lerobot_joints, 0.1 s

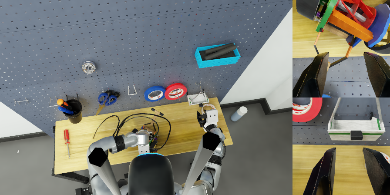R joints -25 -29 -20 17 15 27 29, 374 -281 174, 91 16 -39, 16 -99 -3, 35. L joints -71 32 -78 2 52 -13 -66, 288 4 123, 38 -9 -92, 4 100 -8, 45. Camera 6 17 1128, 43 -3 -90, -4 -100 1
{"right_j1.pos": -24.8, "right_j2.pos": -29.3, "right_j3.pos": -20.1, "right_j4.pos": 16.7, "right_j5.pos": 14.9, "right_j6.pos": 26.5, "right_j7.pos": 29.4, "right_grip.pos": 42, "left_j1.pos": -71.3, "left_j2.pos": 32.0, "left_j3.pos": -78.1, "left_j4.pos": 1.8, "left_j5.pos": 52.1, "left_j6.pos": -12.6, "left_j7.pos": -66.2, "left_grip.pos": 56}

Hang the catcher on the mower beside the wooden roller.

{"right_j1.pos": -27.0, "right_j2.pos": -30.7, "right_j3.pos": -20.8, "right_j4.pos": 19.6, "right_j5.pos": 14.4, "right_j6.pos": 25.5, "right_j7.pos": 29.1, "right_grip.pos": 42, "left_j1.pos": -70.7, "left_j2.pos": 30.7, "left_j3.pos": -76.0, "left_j4.pos": 2.5, "left_j5.pos": 48.9, "left_j6.pos": -9.1, "left_j7.pos": -69.7, "left_grip.pos": 47}
